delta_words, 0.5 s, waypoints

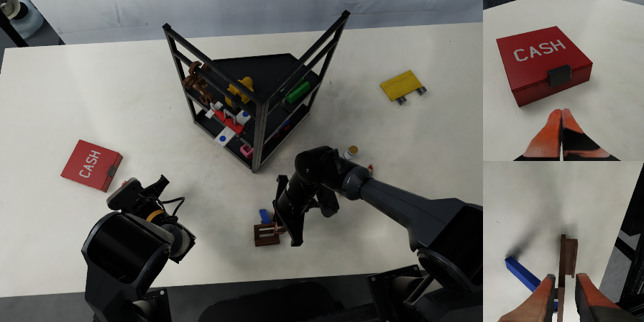R 81 792 109, -23 91 -35, 12 -33 -94, 21. L -289 828 207, -62 46 63, 71 0 70, 0. Camera 874, -1 95 31, 100 1 0

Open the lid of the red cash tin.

R right 8 up 27 away 12 tipaway 0 open 1 L right 0
